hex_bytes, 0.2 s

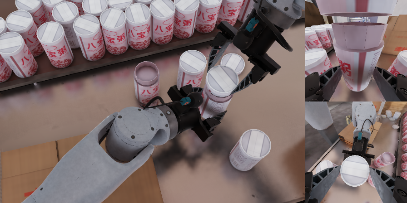R 142 589 330, -47 80 -39, -65 -1 76, 64. L 146 706 330, 76 42 49, 54 1 -84, 61. Camera 797, 0 90 43, 100 0 0

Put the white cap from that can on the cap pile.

8268017D6800800800B728078017FF800800800C16
